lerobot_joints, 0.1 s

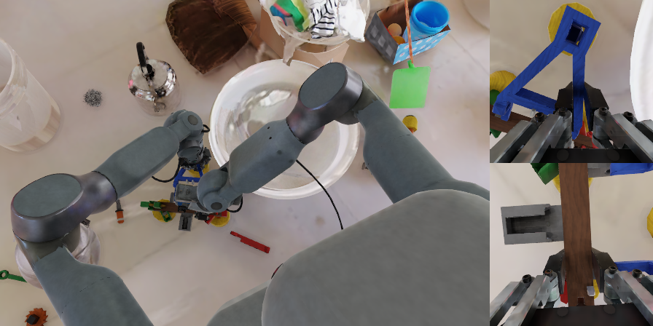R joints 7 85 -96 83 105 -29 29, 356 111 107, 13 23 -96, 86 -51 0, 28. L joints -11 -71 85 -72 -150 31 -50, 465 55 146, -2 0 -100, -11 -99 0, 11. Camera 110 68 1198, 28 -14 -95, -44 -90 0
{"right_j1.pos": 7.2, "right_j2.pos": 85.1, "right_j3.pos": -95.5, "right_j4.pos": 82.7, "right_j5.pos": 104.5, "right_j6.pos": -29.0, "right_j7.pos": 28.6, "right_grip.pos": 28, "left_j1.pos": -10.9, "left_j2.pos": -71.2, "left_j3.pos": 84.8, "left_j4.pos": -71.6, "left_j5.pos": -150.5, "left_j6.pos": 30.7, "left_j7.pos": -50.5, "left_grip.pos": 11}

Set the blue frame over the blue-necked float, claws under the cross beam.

{"right_j1.pos": 7.2, "right_j2.pos": 85.1, "right_j3.pos": -95.5, "right_j4.pos": 82.7, "right_j5.pos": 104.5, "right_j6.pos": -29.0, "right_j7.pos": 28.6, "right_grip.pos": 0, "left_j1.pos": -9.9, "left_j2.pos": -71.8, "left_j3.pos": 85.1, "left_j4.pos": -69.9, "left_j5.pos": -149.7, "left_j6.pos": 31.1, "left_j7.pos": -49.4, "left_grip.pos": 0}
